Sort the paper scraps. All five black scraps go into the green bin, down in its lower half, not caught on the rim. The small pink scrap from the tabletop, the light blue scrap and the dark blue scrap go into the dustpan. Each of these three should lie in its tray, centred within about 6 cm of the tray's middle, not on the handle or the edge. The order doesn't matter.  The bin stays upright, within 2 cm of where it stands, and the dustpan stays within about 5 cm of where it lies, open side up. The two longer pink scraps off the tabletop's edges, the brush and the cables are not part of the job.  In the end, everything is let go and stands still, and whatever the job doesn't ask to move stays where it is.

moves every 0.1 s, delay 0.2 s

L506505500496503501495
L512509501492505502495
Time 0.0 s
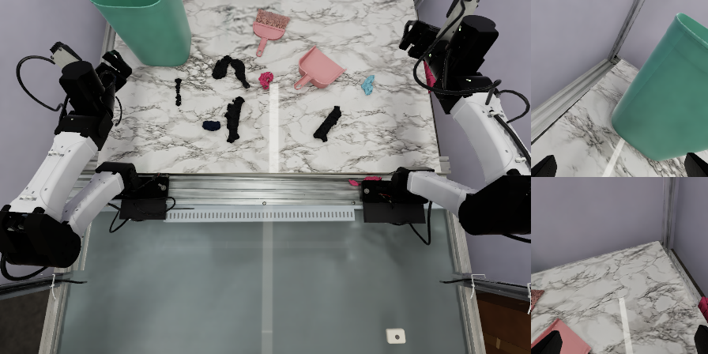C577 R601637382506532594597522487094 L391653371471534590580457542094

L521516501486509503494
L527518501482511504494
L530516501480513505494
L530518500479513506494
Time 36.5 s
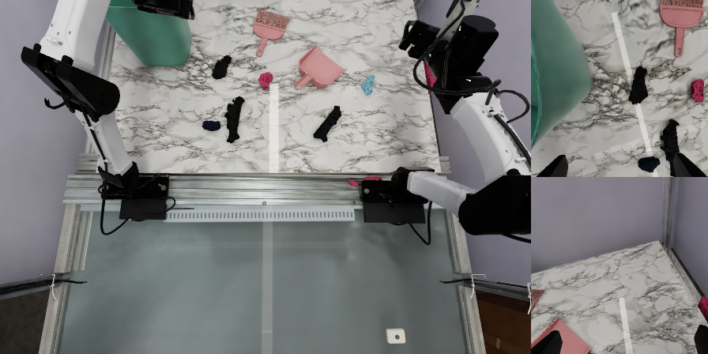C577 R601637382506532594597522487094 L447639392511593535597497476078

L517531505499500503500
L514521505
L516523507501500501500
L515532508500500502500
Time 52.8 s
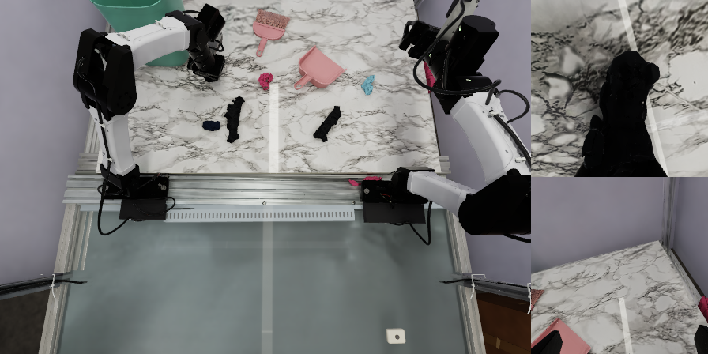C577 R601637382506532594597522487094 L458689388505598521596501473035

L495491493
L497492496
L499492498
L500492499
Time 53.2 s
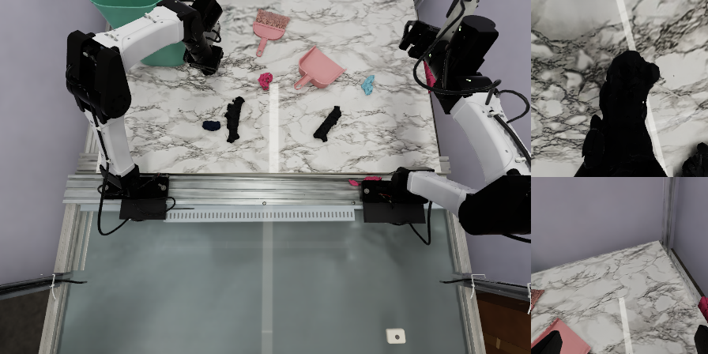C577 R601637382506532594597522487094 L457685386504598520596501473035

L500491501
L501492501
L501494501
L501496501
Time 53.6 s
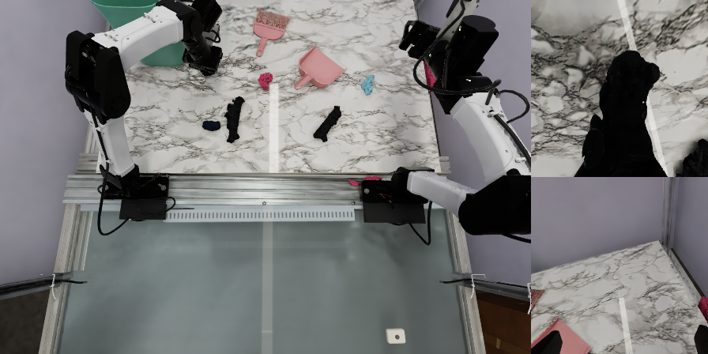C577 R601637382506532594597522487094 L457684386504598520596501473035

hold
hold
hold
L499486503502499499500
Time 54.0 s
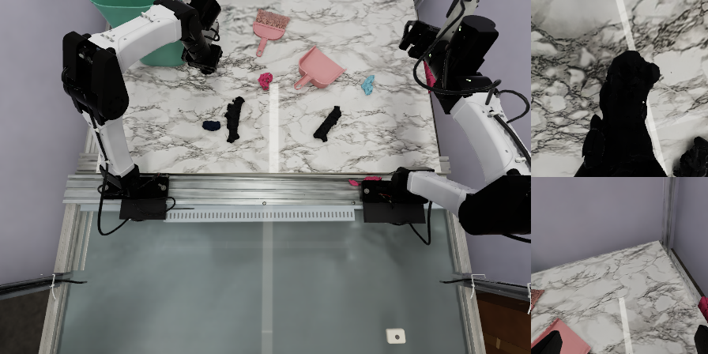C577 R601637382506532594597522487094 L457683386505598521596501473035

L497470505504499499500
L494448508507499498500
L491431509509498497500
L486424508509498497500
L481426507509497498500
L475432505507497499500
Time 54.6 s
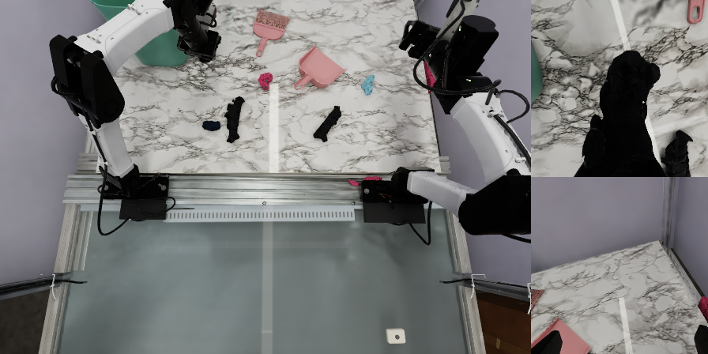C577 R601637382506532594597522487094 L458668389509595529596499473035

L473437504507497500500
L468440506507497500500
L464441509508497500500
L460456513507497500500
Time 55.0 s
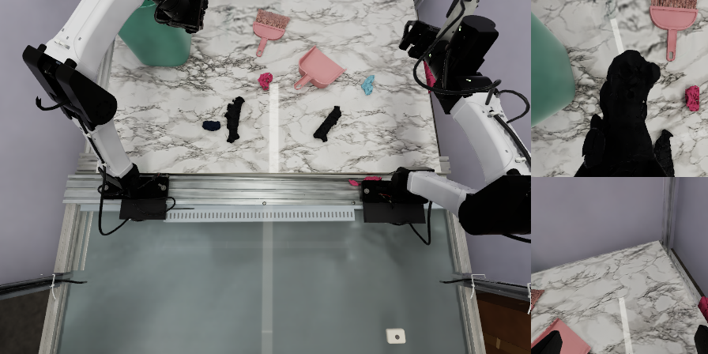C577 R601637382506532594597522487094 L453640393513589543597497477035

L460472518505497501500
L461491522501498501500
L474502518
L476511524498500500500
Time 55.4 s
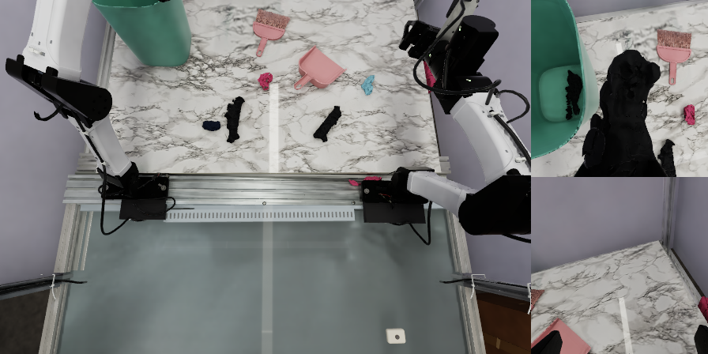C577 R601637382506532594597522487094 L440622397512583554599497483035

L476518527497500500500
L471518534498500499500
L477516530
L480524529497500499500
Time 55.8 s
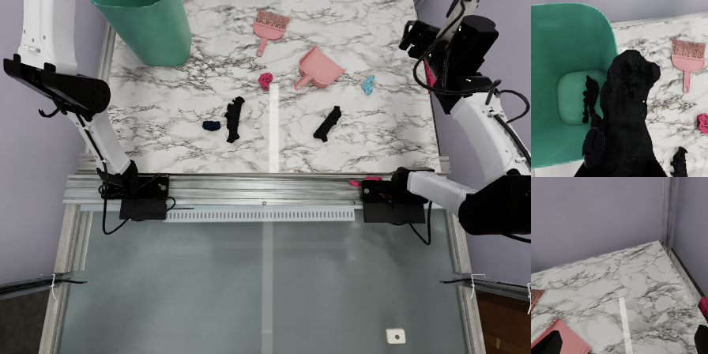C577 R601637382506532594597522487094 L430621403509582556599498487035

L483532528495501498500
L480538533494500498500
L483535531495500498500
L486539531495500498500
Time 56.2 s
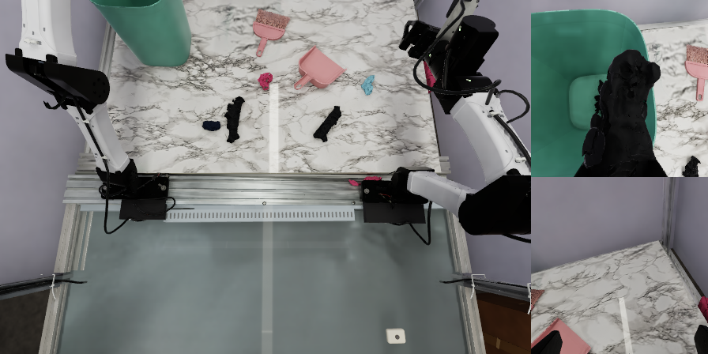C577 R601637382506532594597522487094 L424624408508583555599497490035

L490541528494501498500
L488545529494500498500
L489544526493500498500
L489549524492500499500
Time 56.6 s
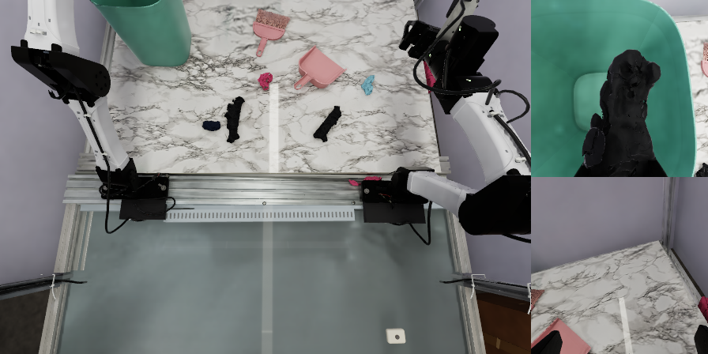C577 R601637382506532594597522487094 L418633414506587550600497493035

L491551520491500499500
L491554519490500499500
L491562516487499500500
L491568512485499500500
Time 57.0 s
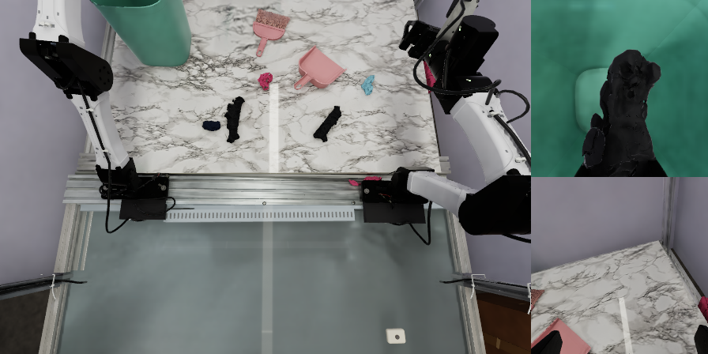C577 R601637382506532594597522487094 L415643418504590544600497496035

L493566507485499500500
L494564501485499501500
L493563499485499502500
L494561499486499502500
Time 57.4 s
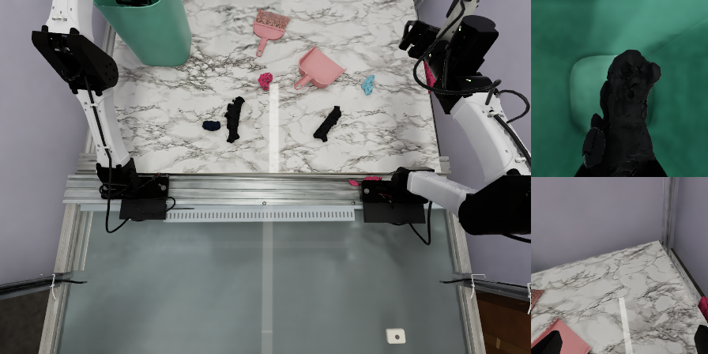C577 R601637382506532594597522487094 L414656419503594533600498497035

L494552501488499501500
L495548500489499501500
L495543500491499501500
L495540498491499501500
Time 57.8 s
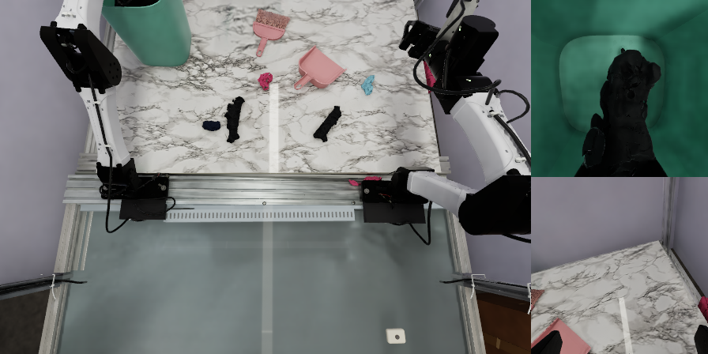C577 R601637382506532594597522487094 L413669417501598521600499497035

L495539498492499501500
L495538499492499501500
L496538498492499501500
L496536499493499501500
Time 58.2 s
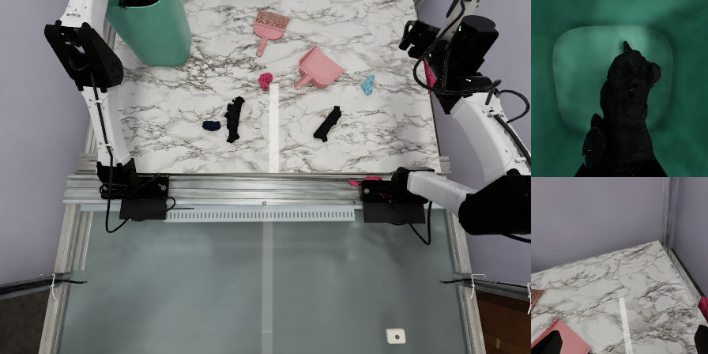C577 R601637382506532594597522487094 L413673417500598518600500498035

L496535498493499501500
L496534498493499501500
L497533499493499501500
L497531499493499501522
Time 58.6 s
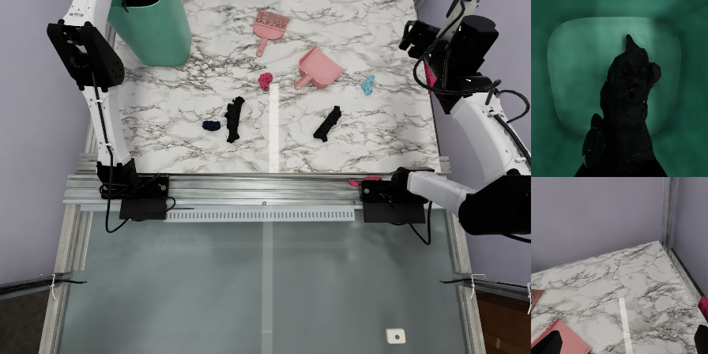C577 R601637382506532594597522487094 L412677416499599515600501498035

L497528499494499501522
L498523499495499500516
L498519499496500500500
L498518499496500500500
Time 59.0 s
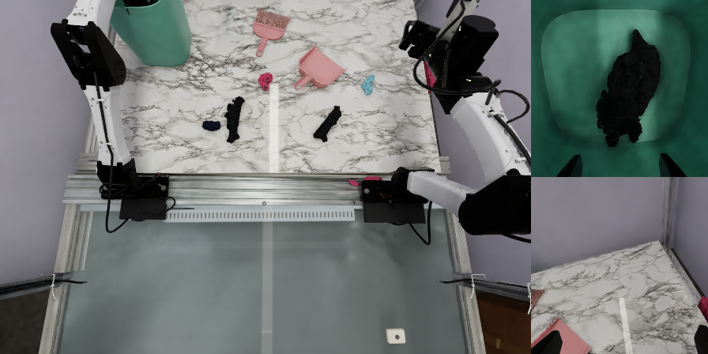C577 R601637382506532594597522487094 L412680416499599512600502498056

L498518499496500500500
L498517499497500500500
L498513499
L499507500
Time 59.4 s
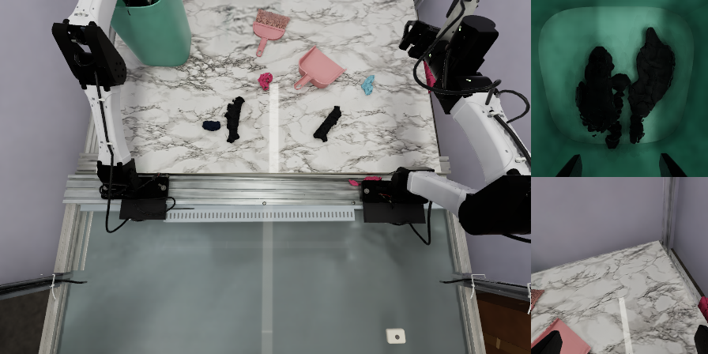C577 R601637382506532594597522487094 L412683416498599510600502498056

L499503500
hold
hold
hold
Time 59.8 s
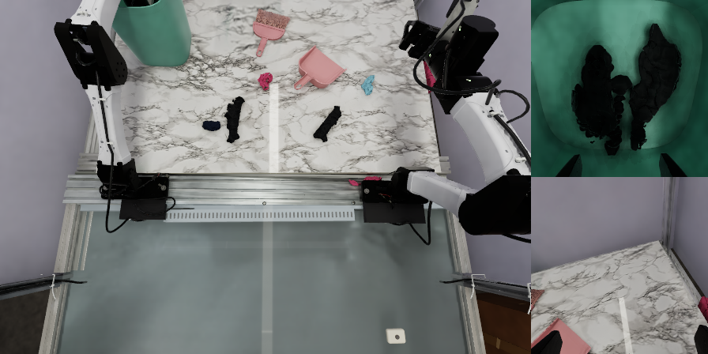C577 R601637382506532594597522487094 L412684416498600510600502498056

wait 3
L500498500
L500498500
L500498500
L501482503504500499500
L502467505507500498500
L503444510514500497500
L503422515520501496500
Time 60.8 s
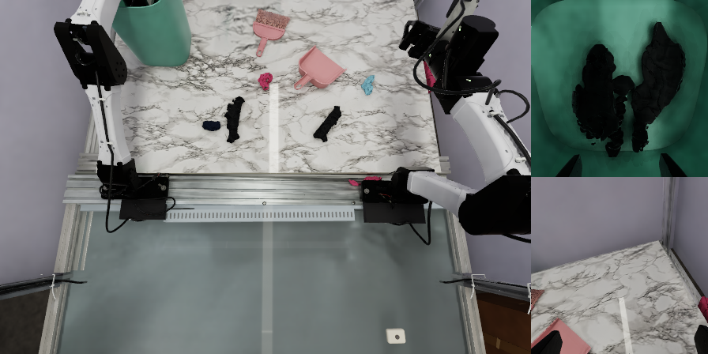C577 R601637382506532594597522487094 L411685416498600510600502498056

L503430510517501497500
L505421508520501496500
L507420503520502496500
L510415494520502496500
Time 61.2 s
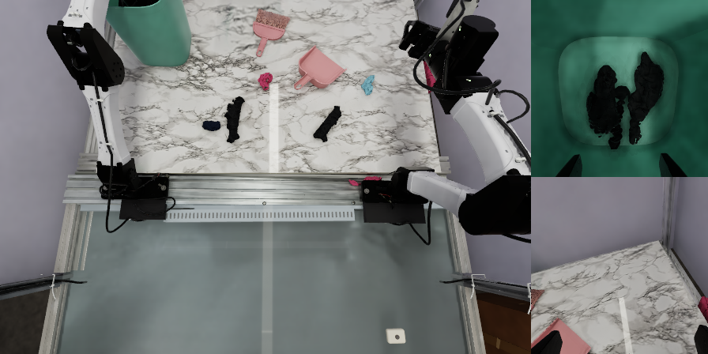C577 R601637382506532594597522487094 L411669421500597525600500499056

L509429494517502497500
L512426487517502497500
L518429475514503497500
L523429464512503498500
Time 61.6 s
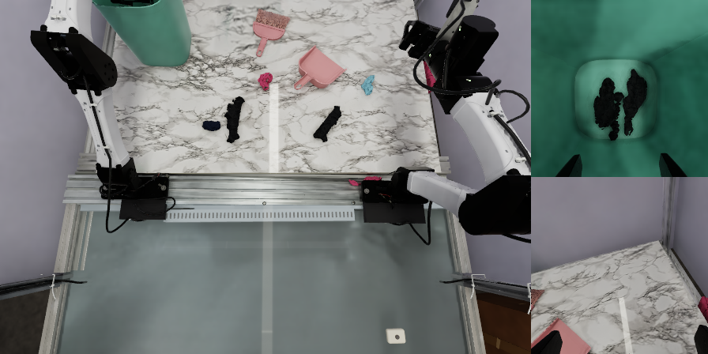C577 R601637382506532594597522487094 L412650420502592539600499498056

L527439456509503498506
L530451453506502499506
L528465454504501499500
L520478468
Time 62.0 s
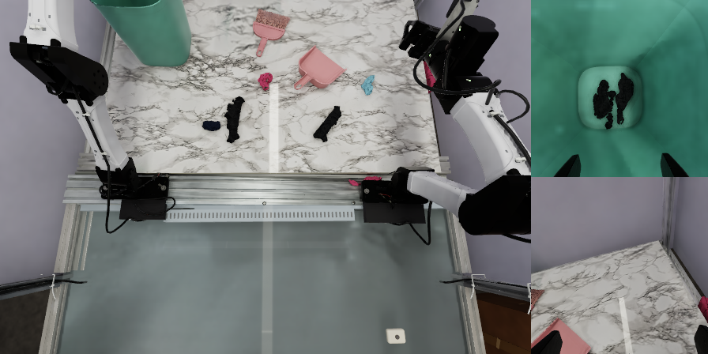C577 R601637382506532594597522487094 L417633409505588548600497495062

L519490470500499501500
L522496470
L527502464499499502500
L524496471
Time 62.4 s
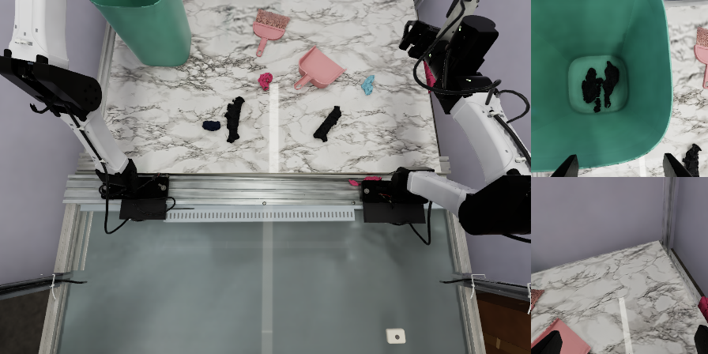C577 R601637382506532594597522487094 L423630400506588547600497493062

L523494477504499500500
L522500479504498500500
L525509476501498501500
L523506481
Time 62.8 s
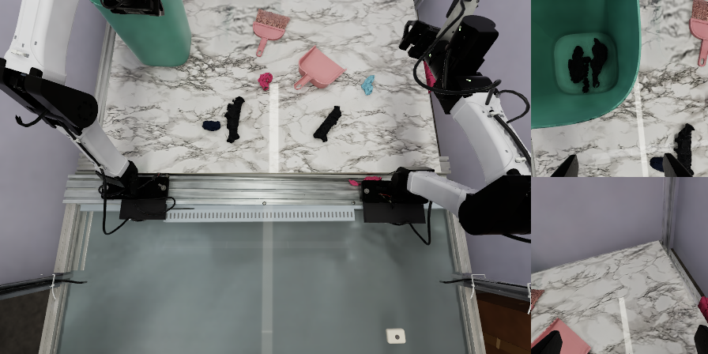C577 R601637382506532594597522487094 L430633389505591542600499491062

L524506483503498500500
L522509483503497499500
L524514478502497500500
L522508483503498499500
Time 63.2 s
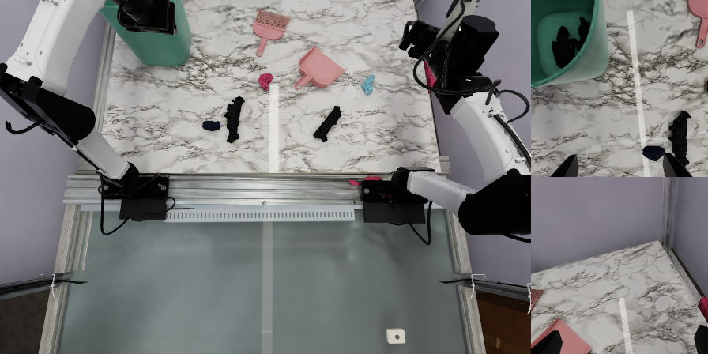C577 R601637382506532594597522487094 L437640381503593537600501491062

L523508484503498499500
L523511485503497499500
L525517480501497499500
L522512484502498499500
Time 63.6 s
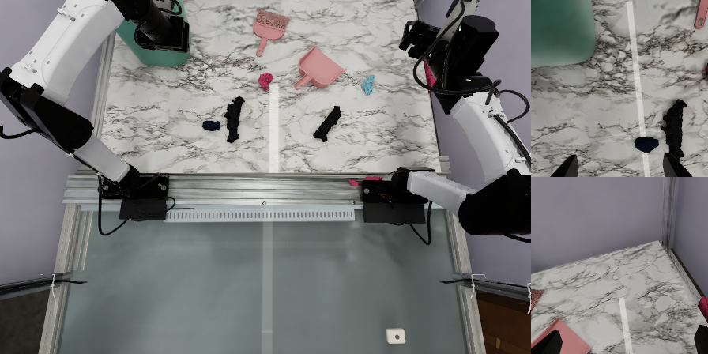C577 R601637382506532594597522487094 L444647373502594534600501491062

L523512484502498498500
L523513484503497498500
L525518480502497499500
L522513484502498499500
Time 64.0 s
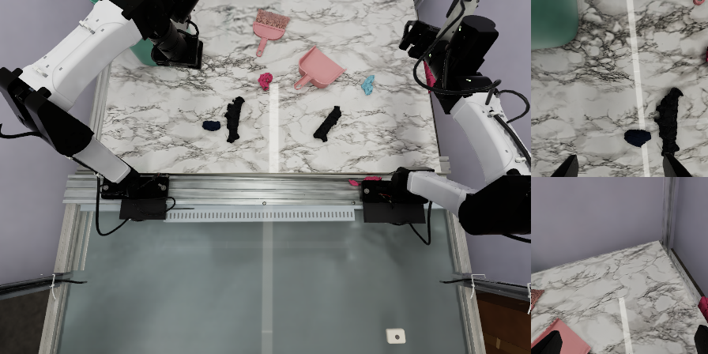C577 R601637382506532594597522487094 L450654367501596530600502490062

L522513485502497498500
L522516485502497498500
L525523480501497499500
L522518483
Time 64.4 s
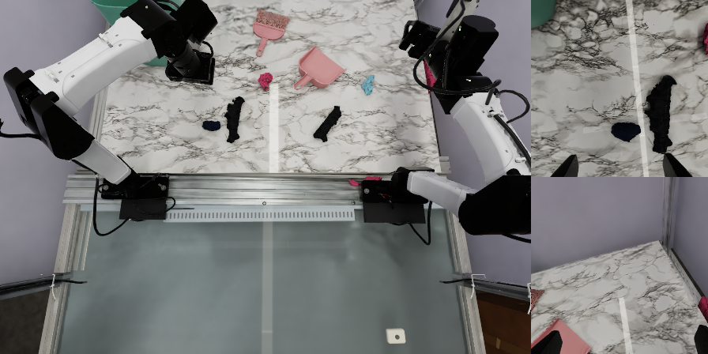C577 R601637382506532594597522487094 L456661360501596527600502490062

L523518484501498499500
L523521484501497499500
L524527481500497500500
L522526483
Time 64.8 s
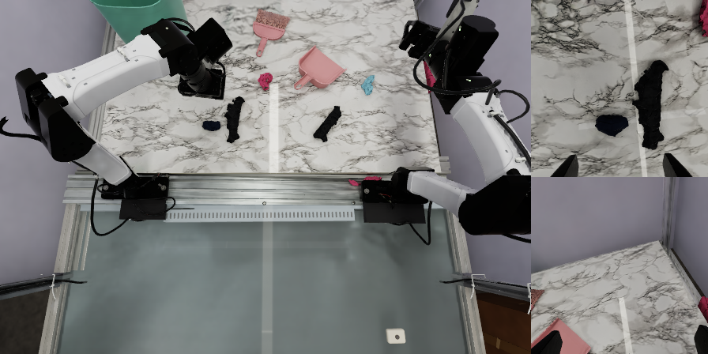C577 R601637382506532594597522487094 L462667353502597525600501490062

L520524486499498500500
L517519489
L515517490
L514516489500498500500
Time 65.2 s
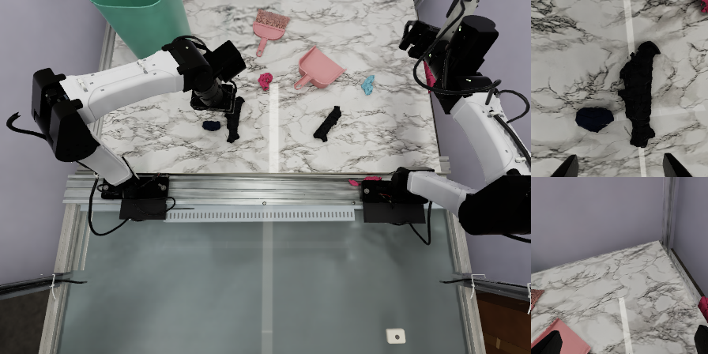C577 R601637382506532594597522487094 L467674347501597523599501490062

L513514490
L511512492
L508511493
L508511493500499500500
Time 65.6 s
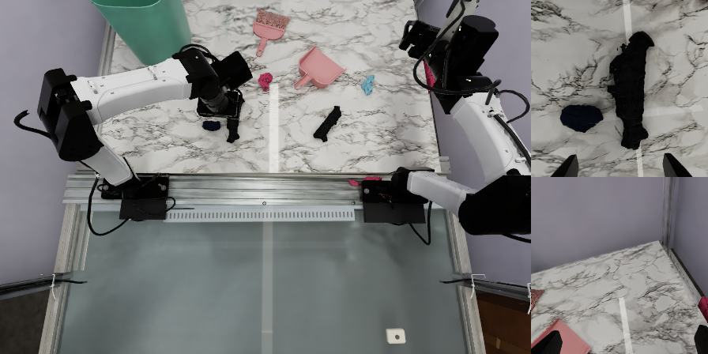C577 R601637382506532594597522487094 L471678344501597523600501491062

L508510493
L508511493
L507509493499500501500
L505507495
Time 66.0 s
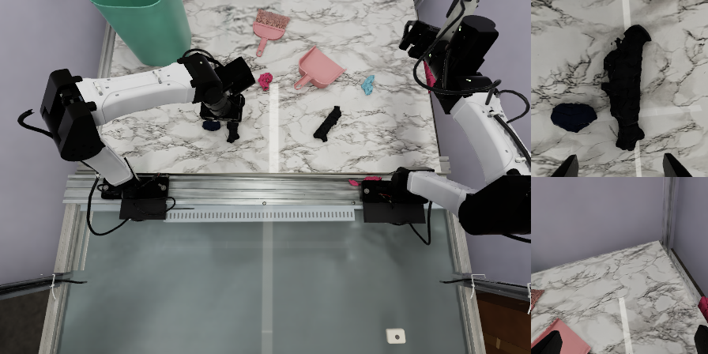C577 R601637382506532594597522487094 L472680343502597522600500491062

L504505496
L504503497
L504503497
L504503497
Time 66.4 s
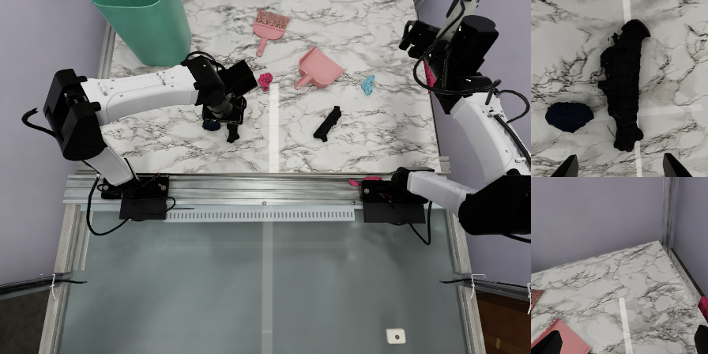C577 R601637382506532594597522487094 L473681343501598522600501491062

L503502497
L503500498
L502499499
hold
hold
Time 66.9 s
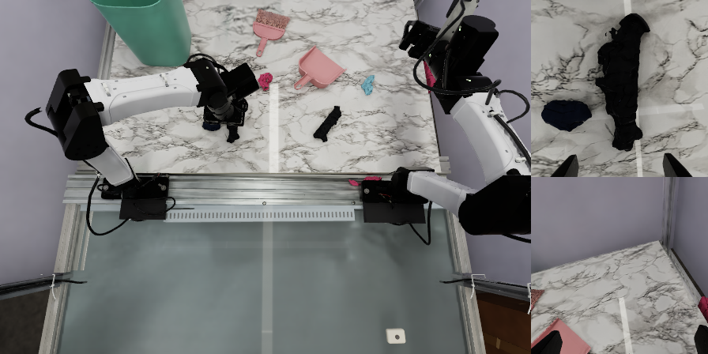C577 R601637382506532594597522487094 L473682341500598521600502491062

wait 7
L502512504
L503524507
L503538510
L500548510
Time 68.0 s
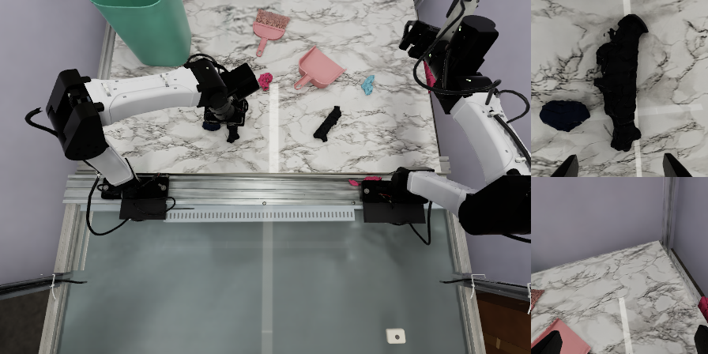C577 R601637382506532594597522487094 L475683342502597522600500491062

L498545509
L498537510
L498525510
L497518508
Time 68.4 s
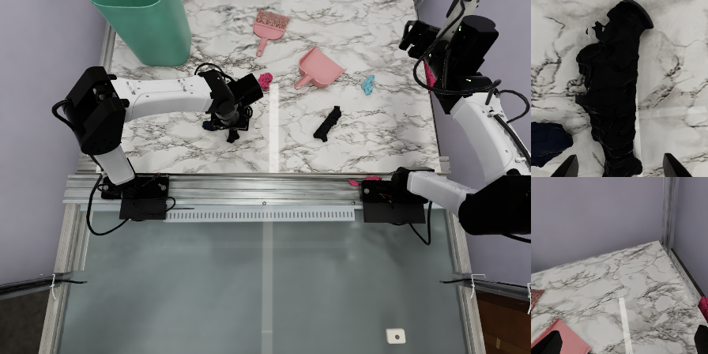C577 R601637382506532594597522487094 L476696344500598521600502492062

L496512505500500500495
L494510503500500501495
L492508502499500502494
L490508501499500502494
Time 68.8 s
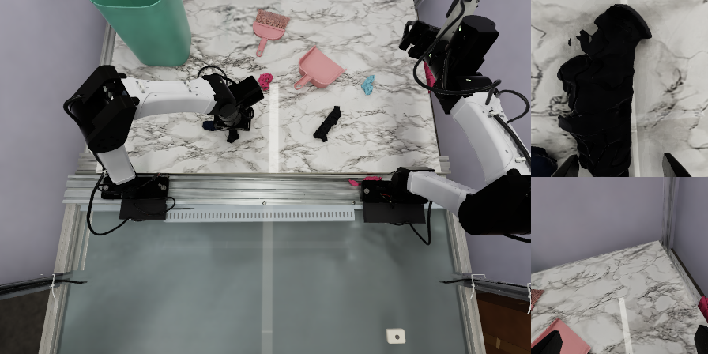C577 R601637382506532594597522487094 L477699345503597523600499492058

L490508500498500503494
L489508500498500503494
L491506500499500502494
L493504499499501502494
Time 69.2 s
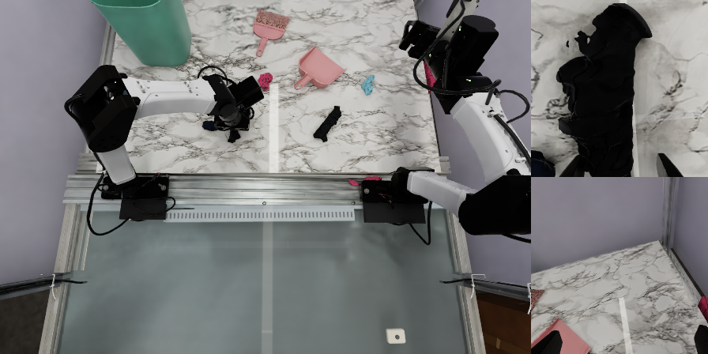C577 R601637382506532594597522487094 L477700346502597523600500492051

L497502499499501501494
L501499500500501500494
L501498501500500499494
L501499501500500499494
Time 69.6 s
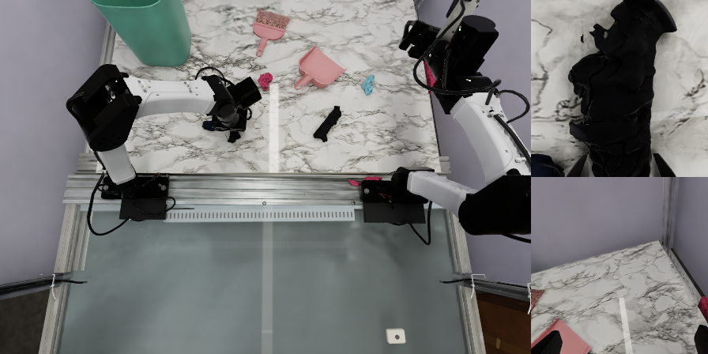C577 R601637382506532594597522487094 L475701345500598522600502491042

L501498501500500499494
L501499500500500499494
L502499500500500499494
L502499500500500500494
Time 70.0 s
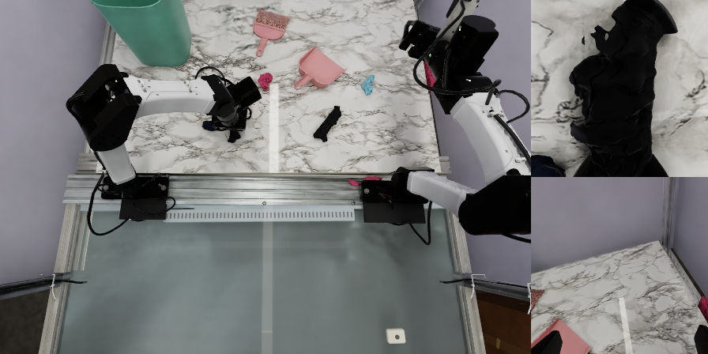C577 R601637382506532594597522487094 L474701346500598521600502491034

L501499500500500500494
L501499500500500500494
L501499500500500500494
L501499500500500500494
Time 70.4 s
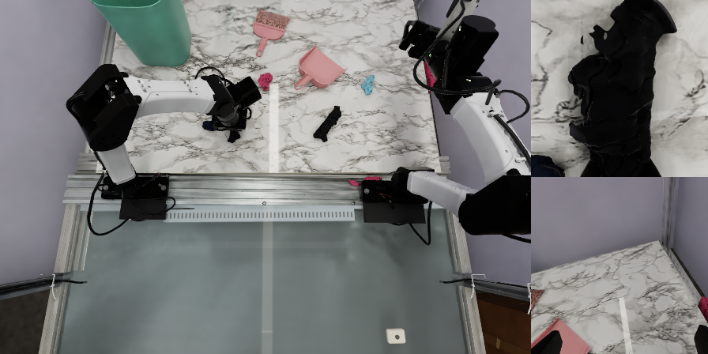C577 R601637382506532594597522487094 L475701346501598521600501491027

L501498500500500500495
L501499500500500500495
L501486499500500500507
L501473499
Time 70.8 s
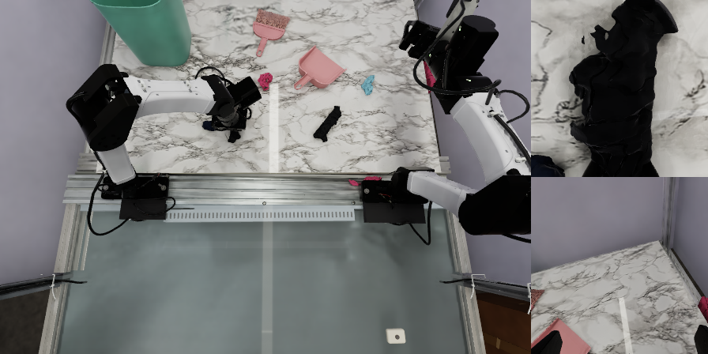C577 R601637382506532594597522487094 L475701346501598521600501491026

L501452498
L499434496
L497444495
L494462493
